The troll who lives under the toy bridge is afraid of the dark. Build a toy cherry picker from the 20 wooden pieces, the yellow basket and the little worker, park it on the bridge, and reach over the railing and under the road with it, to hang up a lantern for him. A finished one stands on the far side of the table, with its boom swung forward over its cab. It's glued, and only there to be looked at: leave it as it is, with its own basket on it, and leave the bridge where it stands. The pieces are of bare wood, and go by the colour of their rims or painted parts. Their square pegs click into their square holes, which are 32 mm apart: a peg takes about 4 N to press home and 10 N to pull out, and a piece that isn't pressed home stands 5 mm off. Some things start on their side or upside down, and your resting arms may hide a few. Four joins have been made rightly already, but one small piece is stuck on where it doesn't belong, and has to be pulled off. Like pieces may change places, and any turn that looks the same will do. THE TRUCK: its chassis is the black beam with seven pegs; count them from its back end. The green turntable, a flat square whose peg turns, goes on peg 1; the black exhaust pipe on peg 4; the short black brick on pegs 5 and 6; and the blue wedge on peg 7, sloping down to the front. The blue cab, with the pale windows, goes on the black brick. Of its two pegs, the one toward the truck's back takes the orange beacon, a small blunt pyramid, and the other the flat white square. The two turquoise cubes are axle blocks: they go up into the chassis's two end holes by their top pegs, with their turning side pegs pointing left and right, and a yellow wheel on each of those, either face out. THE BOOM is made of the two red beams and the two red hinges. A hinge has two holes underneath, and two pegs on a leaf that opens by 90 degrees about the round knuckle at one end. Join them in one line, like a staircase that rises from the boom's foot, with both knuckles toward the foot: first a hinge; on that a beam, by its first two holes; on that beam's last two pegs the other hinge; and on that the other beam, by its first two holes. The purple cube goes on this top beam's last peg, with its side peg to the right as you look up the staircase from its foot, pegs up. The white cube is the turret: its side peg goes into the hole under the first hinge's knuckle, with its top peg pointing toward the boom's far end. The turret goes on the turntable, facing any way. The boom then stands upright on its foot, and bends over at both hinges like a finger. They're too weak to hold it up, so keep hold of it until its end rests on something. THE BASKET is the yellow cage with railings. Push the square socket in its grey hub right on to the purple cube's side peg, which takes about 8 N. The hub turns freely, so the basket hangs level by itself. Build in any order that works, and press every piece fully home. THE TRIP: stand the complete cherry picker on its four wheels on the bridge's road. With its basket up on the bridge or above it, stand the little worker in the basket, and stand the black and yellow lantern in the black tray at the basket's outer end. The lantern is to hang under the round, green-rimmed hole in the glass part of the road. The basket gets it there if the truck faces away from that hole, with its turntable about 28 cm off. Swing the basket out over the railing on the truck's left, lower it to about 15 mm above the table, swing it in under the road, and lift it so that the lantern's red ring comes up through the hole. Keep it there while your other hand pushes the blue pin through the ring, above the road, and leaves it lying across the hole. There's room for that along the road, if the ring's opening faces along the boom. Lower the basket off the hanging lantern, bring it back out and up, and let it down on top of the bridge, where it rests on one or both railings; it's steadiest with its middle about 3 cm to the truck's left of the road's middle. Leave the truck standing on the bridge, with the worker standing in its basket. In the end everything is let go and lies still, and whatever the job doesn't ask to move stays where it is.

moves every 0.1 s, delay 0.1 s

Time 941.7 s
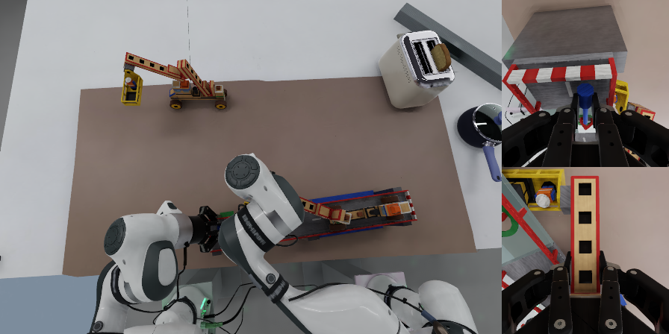C577 R517688268523597496529497596032e581623183 L479692244550587502495501600017e443608125

R510491494498497500490 L499498500
R510492495498497500490 L500498499
R510492495498497500490 L500498499
R509493495498497500490 L500498498
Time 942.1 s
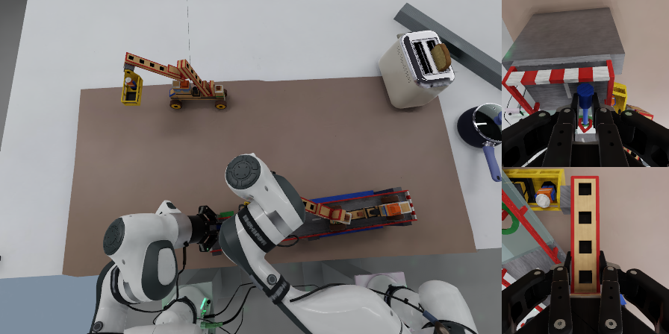C577 R517687268523597496529497596032e581622182 L478692245550587503494500600017e444608125

R507495495 L500498498
R505499497 L500499498
R503502498 L500499498
R501503499 L500499498
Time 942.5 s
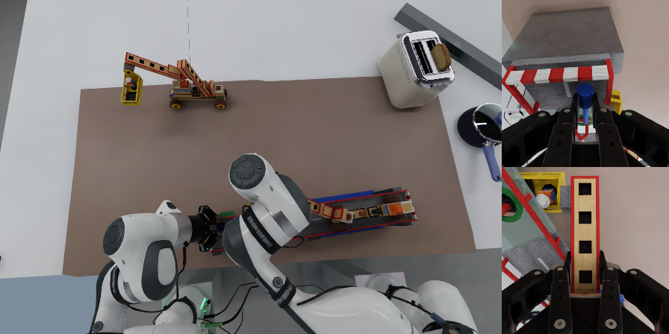C577 R519685267522597495526499596032e583620182 L478692245550587503494500600017e444608125

R499504500
R498503500
R497502501
R497502501
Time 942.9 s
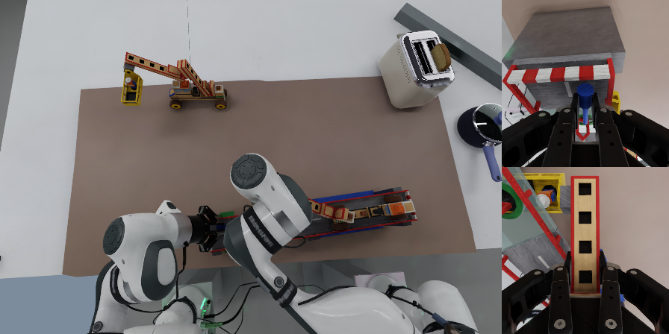C577 R520685266523597494526500597032e584620182 L479692244550587502495501600017e444608125

R497502502
R497502502
R497502502
R497502502
R497502502
R498501501
R498501501
R498501501
R498501501
R499501500
hold
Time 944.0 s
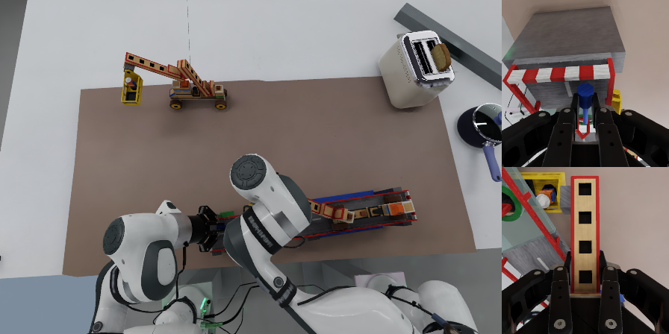C577 R519685267523597495526499596032e584620182 L479692244550587502495501600017e444608125

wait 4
L500501499
L501501499
L502501499
L504501498
L506502498
L507502498500499500490
L509502498
L510502498
L510502498
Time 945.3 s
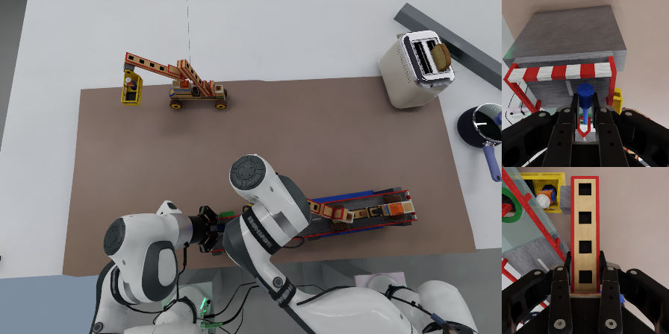C577 R519685267522597495527499596032e583620182 L479692244550587502495500600017e444608125

L509502498
L508502498
L507502499
L506502499
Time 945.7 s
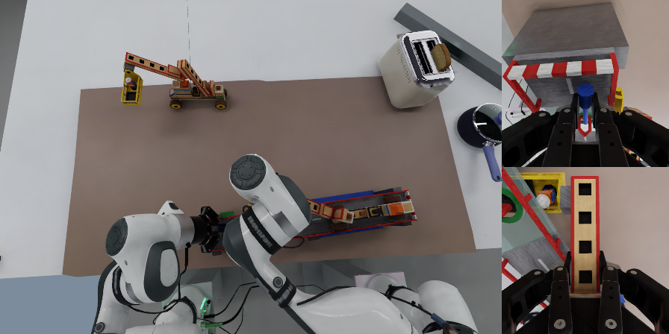C577 R519685267522597495527499596032e583620182 L480692244550587502495501600017e444608125

L506502499
L506502499
L505502499
L504501500
L502501501
hold
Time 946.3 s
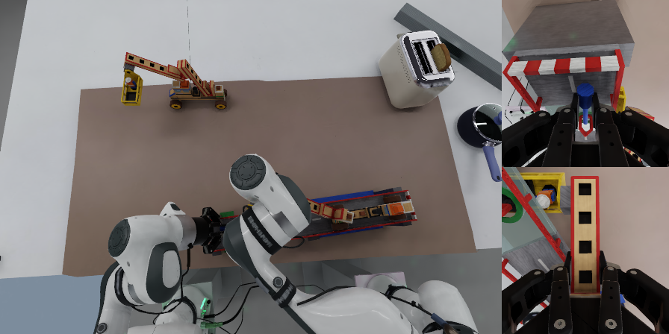C577 R519685267522597495527499596032e583620182 L481692243550587502494501600017e444609124

hold
L500500501
L501500501
L503500501
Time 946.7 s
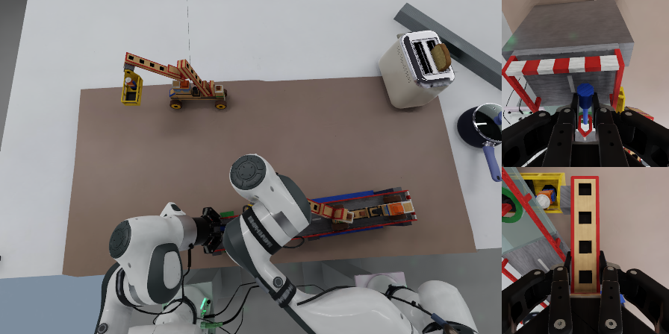C577 R519685267522597495527499596032e583620182 L482692243550587503494500600017e444609124

L504500500
L505500500
L506500501
L506500501
L506500501
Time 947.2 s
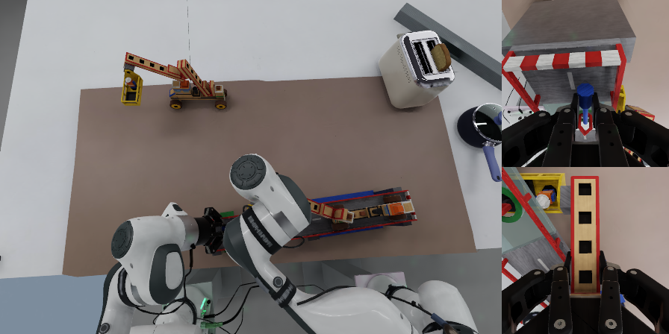C577 R519685267522597495527499596032e583620182 L483692243550587503494500600017e444609124

L505500501
L504500502
L502500502
L501500502
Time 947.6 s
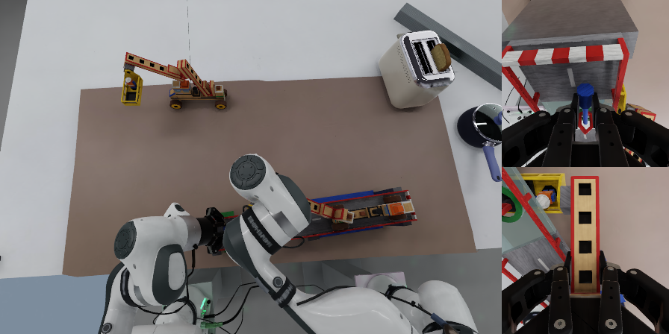C577 R519685267523597495527499596032e583620182 L484692243550587503494500600017e444609124

hold
hold
hold
hold
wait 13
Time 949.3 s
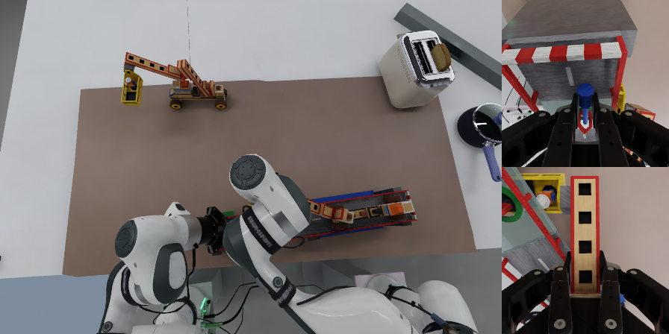C577 R519685267523597495527499596032e583620182 L485692244550587503494500600017e444608124

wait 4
L501500499
L502500499
L504500499501499500490
L507499500
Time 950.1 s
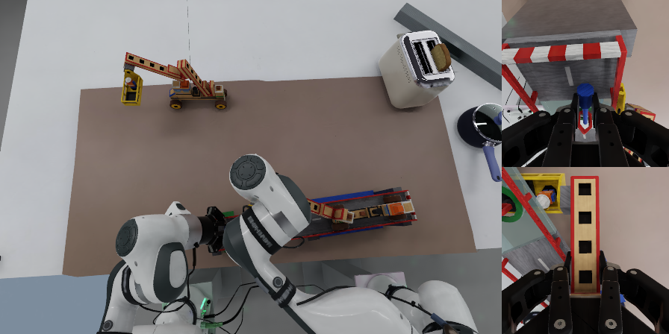C577 R519685267523597495527499596032e583620182 L485692244550587503494501600017e444608125

L509499500
L510499500
L508499499
L509499500500500499490
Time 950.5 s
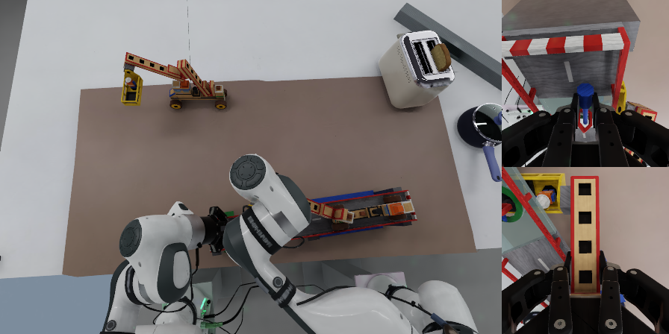C577 R519685267523597495527499596032e583620182 L487692244550587503493500600017e444608125

L510499500500501499490
L509499500
L510500502500504499490
L511501503500506499490
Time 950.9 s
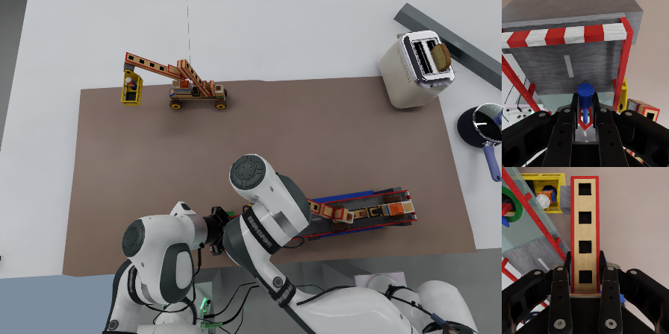C577 R519685267523597495527499596032e583620182 L488692244550587503494500600017e444608125

L512501504500508499490
L512502504500509499490
L510503503500508499490
L508504502500507500490
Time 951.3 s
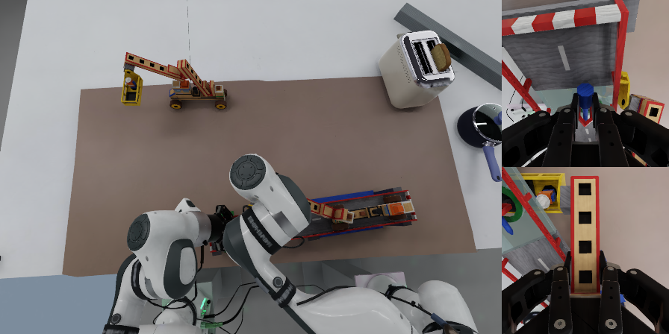C577 R519685267523597495527499596032e583620182 L491692245550586500499501600017e443606128

L506504501501505500490
L505503500501504500490
L503502500501503500490
L502501500502503500490
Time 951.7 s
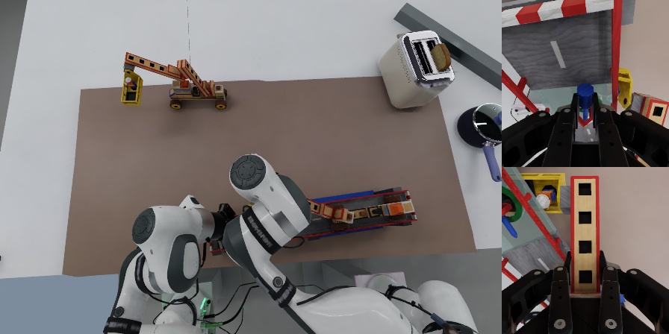C577 R519685267523597495527499596032e583620182 L493693245550586497502502600017e443605131

L501501500502503500490
L501501500502503500490
hold
hold
hold
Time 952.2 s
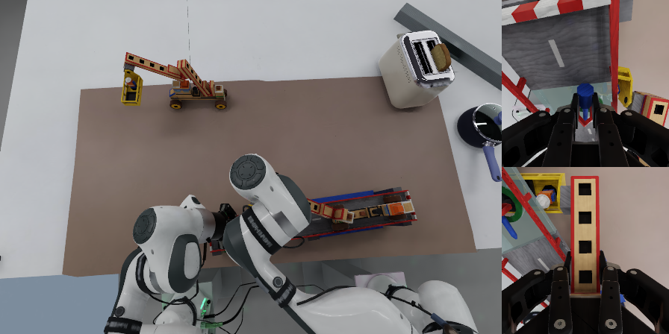C577 R519685267523597495527499596032e583620182 L493693245550586498504500600017e443605131

hold
hold
hold
hold
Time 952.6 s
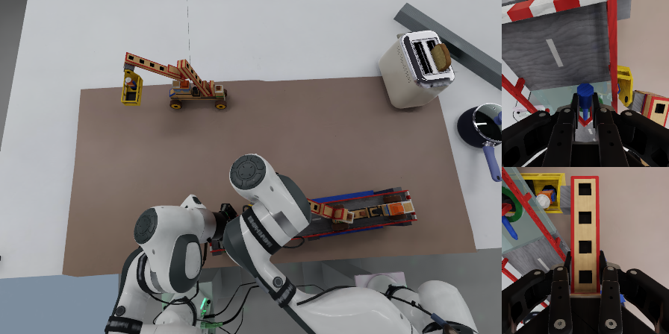C577 R519685267523597495527499596032e583620182 L493693245550586498505500600017e443605132

hold
hold
hold
hold
L499501499500500500514
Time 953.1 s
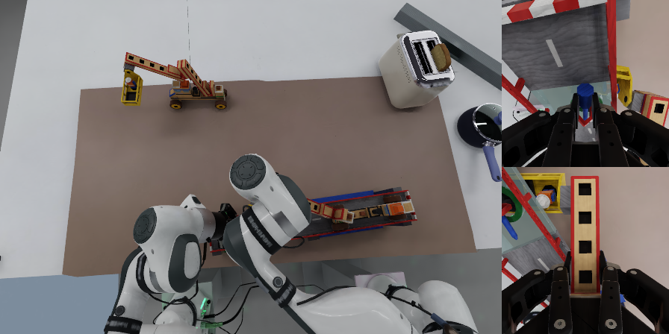C577 R519685267523597495527499596032e583620182 L493693245551586498505500600017e443605132

L499501499500500500512
L499501499500500500512
hold
hold
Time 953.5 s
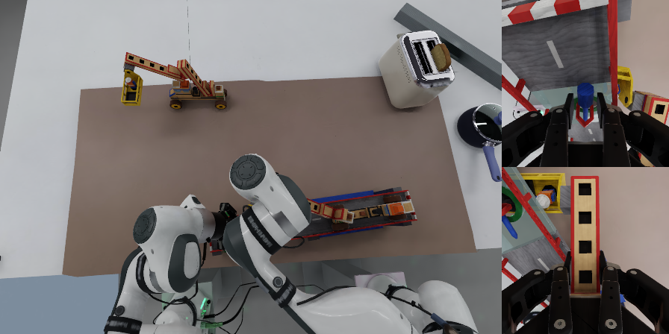C577 R519685267523597495527499596032e583620182 L493693245551586497505500600030e443605132

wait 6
L500497500
L499495500
L498490500
L497485500
L495478499
L493472499
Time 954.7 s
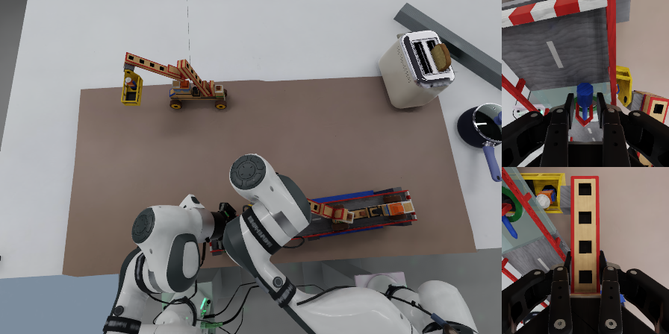C577 R519685267523597495527499596032e583620182 L493692245551586498505500600029e442605132

L490466499
L489463496
L489467495
L489471494499498503500
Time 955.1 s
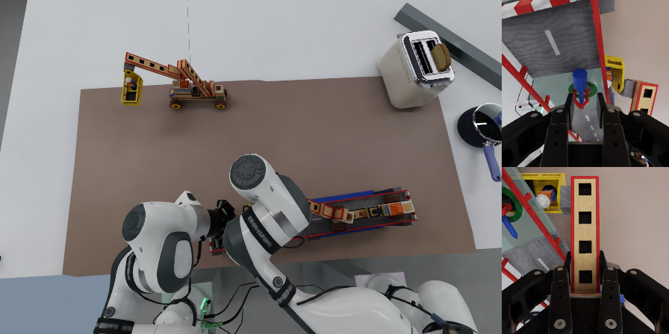C577 R519685267523597495527499596032e583620182 L492685247553585498506499600029e442605131

L490480493499498503500
L491487493498498503500
L491492493498498504500
L491493493498498504500
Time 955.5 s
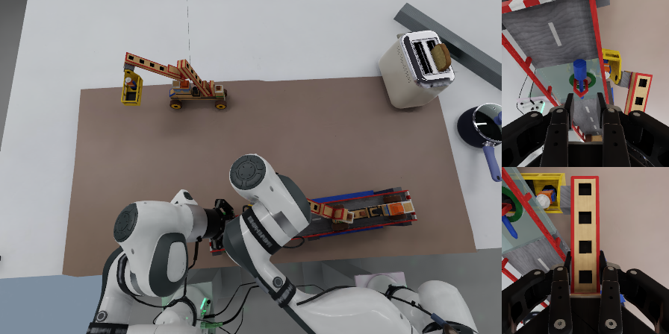C577 R519685267523597495527499596032e583620182 L491681247553585498507499600029e441605130

L492493494498497504500
L492493494498497503500
L493493495499498503500
L496495496
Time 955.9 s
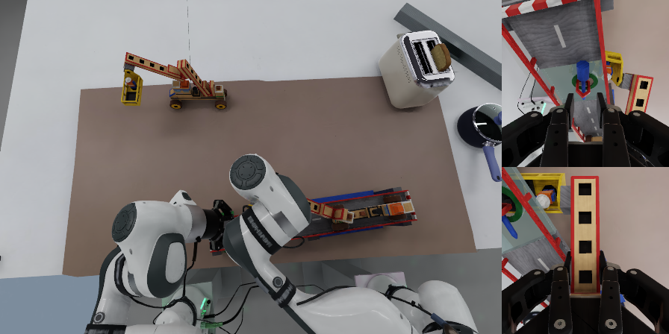C577 R519685267523597495527499596032e583620182 L490680246552585497505500600029e442606130

L498498497
hold
L501502500
L500503501
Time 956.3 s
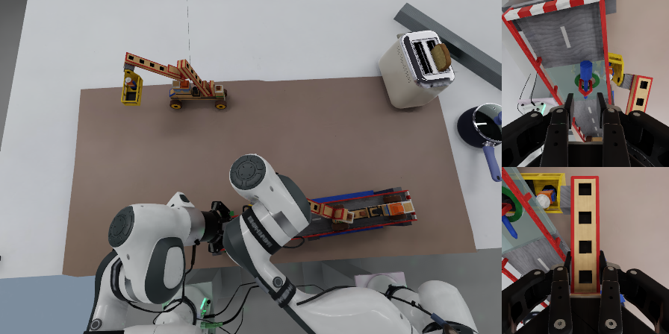C577 R519685267523597495527499596032e583620182 L489678245550586497505500600029e443607128

L500503501
L500503501
L500503501
L500502501
L500502501
L500501501
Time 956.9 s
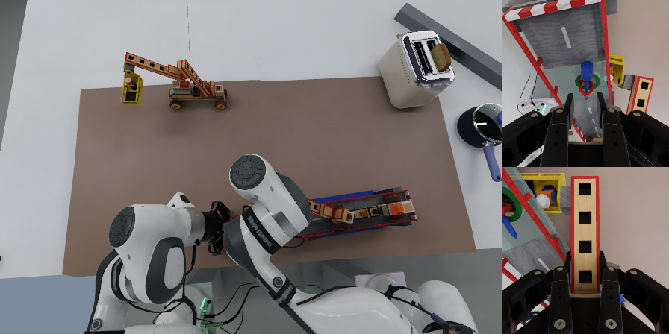C577 R519685267523597495527499596032e583620182 L489679245550587497504500600029e443607128

L500501502
L501501502
L501501502
L501500502
L501500502
L501500502
L501500502
R499501500 L501500502
R499502500
R499504500
R499505501
R499508501500500499490
R499510501
R499511501
R499511501
R499510501
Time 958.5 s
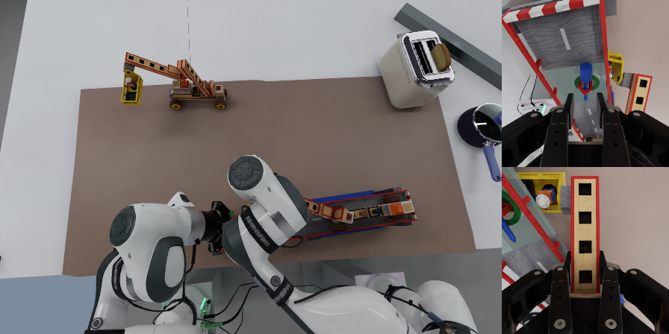C577 R519687267523597495526499596032e583621182 L489679245550587497505501600029e443606128

R498509501
R498509501
R497508501500500502490
R497508501
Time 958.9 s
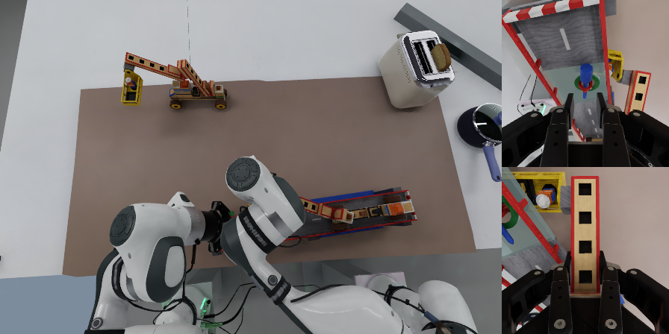C577 R518689267524597495526498597032e582621182 L489679245550587497505500600029e443606128

R497509500500500503490
R497510499499501503490
R498511498499501503490
R498512497499501503490
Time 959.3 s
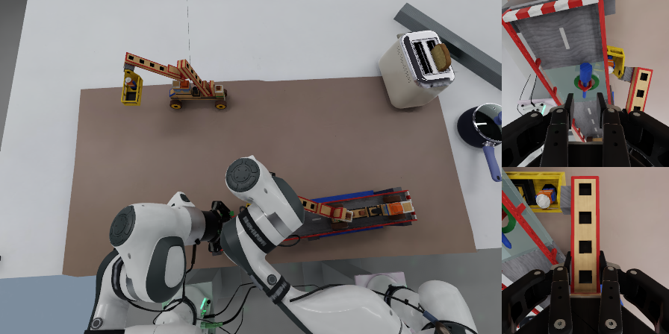C577 R518690268524597496526497597032e582622182 L489679245550587497505500600029e443606128

R498513497499501503490
R498514496499501503490
R498514496
R498514495
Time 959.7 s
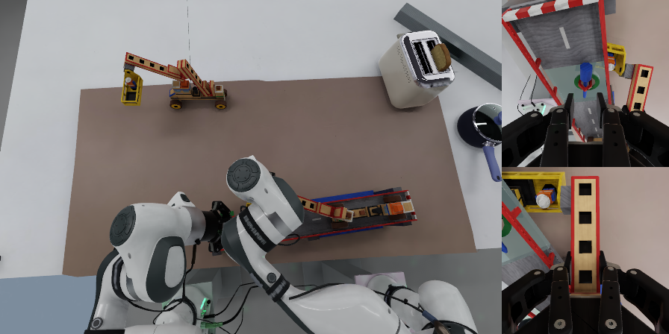C577 R518692268523597497526497597032e582622182 L489679245550587497505500600029e443606128

R498514495
R498514495
R498514495498501502490
R498514496498502502490
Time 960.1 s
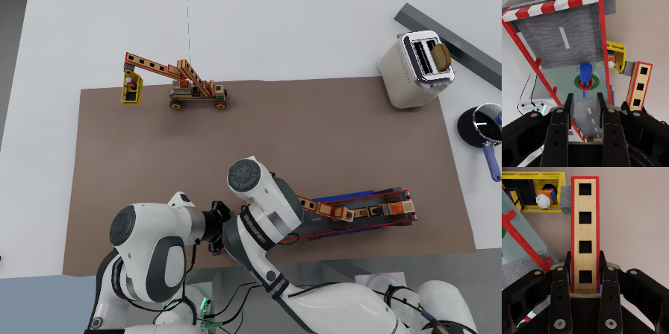C577 R518694269523597497526497597032e581622182 L489679245550586497505500600029e443606128

R498514497498502502490
R498514498498503502490
R498513498498503502490
R498512498498503502490
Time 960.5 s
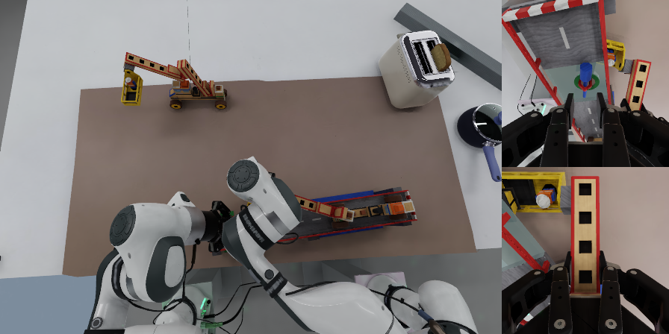C577 R518696269525597497526497596032e581623182 L489679245550586497505500600029e443606128

R498510498498503502490
R497508497498503503490
R497507497498503503490
R497506497498503503490
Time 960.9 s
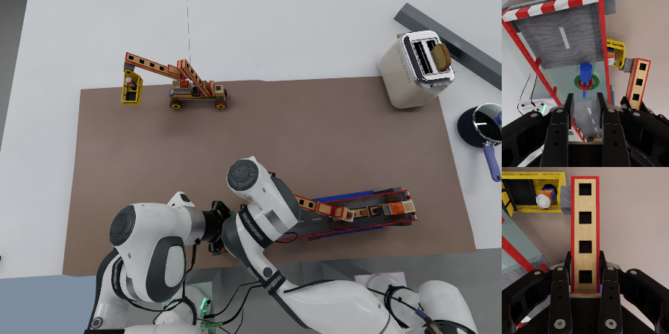C577 R519698269525597496527497596032e580624182 L489679245550586497505500600029e443606128

R497506497498503503490
R497505497498502502490
R499504497
R500502497
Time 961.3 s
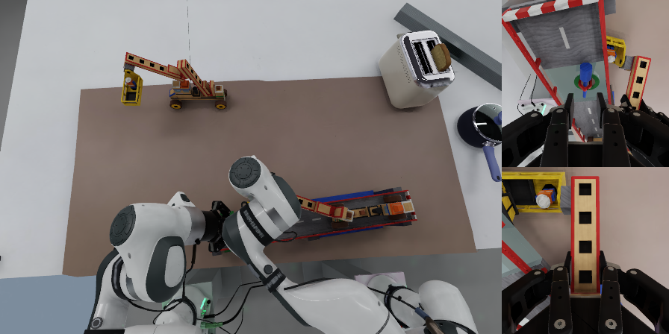C577 R518699269523597495528498596032e580624182 L489679245550586497505500600029e443606128

R500501497
R501500497
R501499497
R501499497
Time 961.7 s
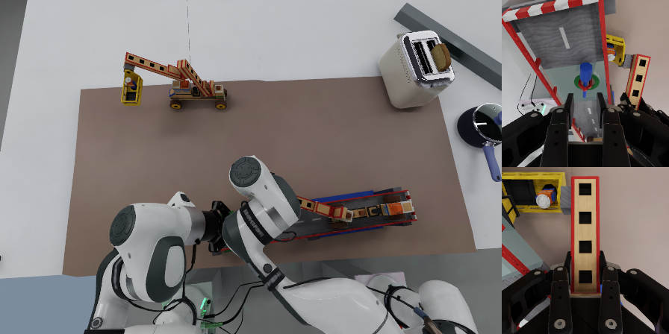C577 R518699269522597494529499596032e579624182 L489679245550586497505500600029e443606128

R501499497
R501499497
R501499498
R501499498
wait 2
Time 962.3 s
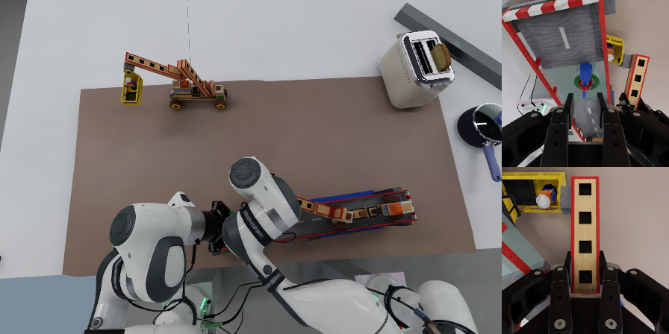C577 R518699269523597494529499596032e579624182 L489679245550586497505500600029e443606128

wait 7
R501499501 L498495500
R501499502500501500490 L496491500
R502499505500503500490 L492478500
R502499508500504501490 L488468499
R504500515500507501490 L479461501
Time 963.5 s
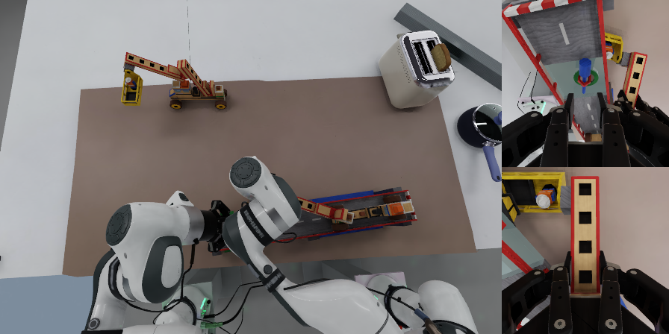C577 R518699269523597494530499595032e580624182 L489676246552586497505500600029e442606128

R505500521500510501490 L471460502
R507501526500513501490 L459466505501500504500
R508501529500514500490 L452473508500500505500
R506501526500512499490 L455482508500500505500
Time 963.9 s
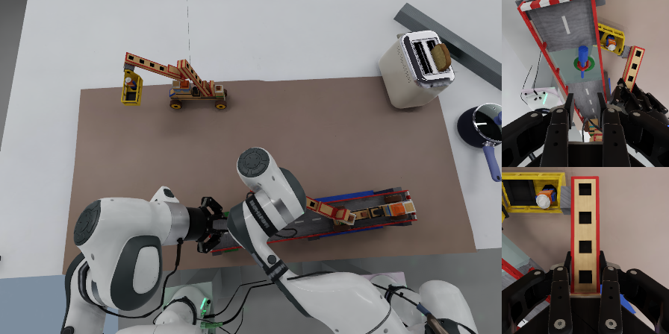C577 R521699273521597492539499592032e580624184 L484663247554584498504500600029e441606129

R505500525500512499490 L454486510500501505500
R505499525500512499490 L452488512500502505500
R504499524500511499490 L453490512500502505500
R504493523501511499490 L450489513500502505500
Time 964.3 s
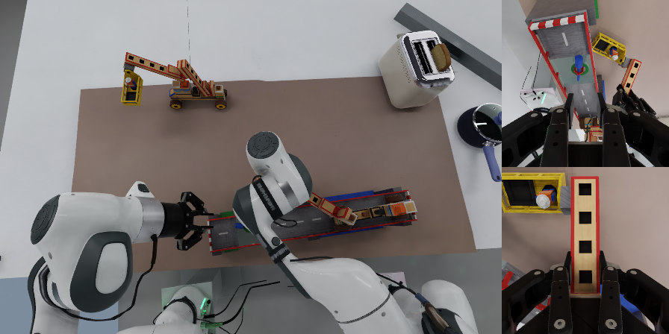C577 R525699280520597488551500586032e579626189 L473657250554584499502500600029e440605131

R504487523501511499490 L449488514499503505500
R502486520501509500490 L455490511499503505500
R501475517502508502490 L461491509499503504500
R500466515503507503490 L466494507500503504500
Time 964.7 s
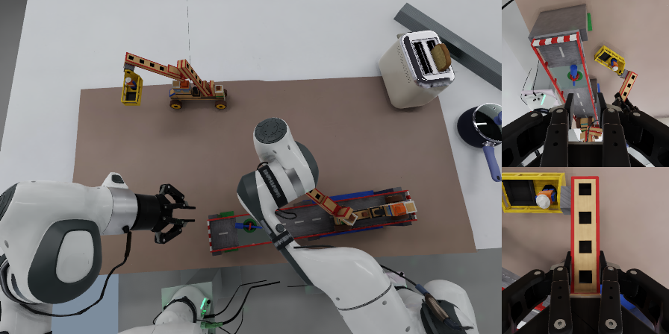C577 R528696285519597487559500581032e579627193 L463653254554584499502500600029e439603136

R499457510506504506490 L474497504500503505500
R498450506507502510490 L479500500500503505500
R497461501505501509490 L484502498500503505500
R497462498507500512490 L486503496500503505500
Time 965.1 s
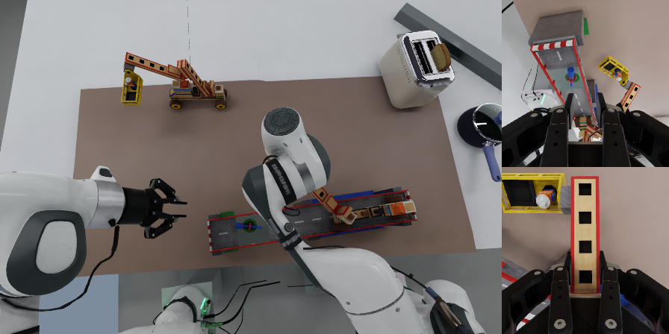C577 R529685288515598491563497578032e581624192 L458651256554584499502500600029e439602139

R499465497508500514490 L486504496500503505500
R501467496510500516490 L486504496500503505500
R503467493510499517490 L489502497500502504500
R504471491510498517490 L493501499
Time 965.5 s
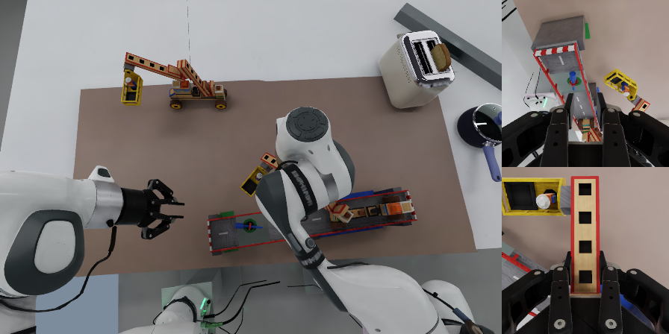C577 R528673288503600501564497577032e587617185 L456651256552585498504500600029e439602139

R504475489509496516490 L497501500
R501483486508493514490
R497488483506491511490
R492495480504487508490
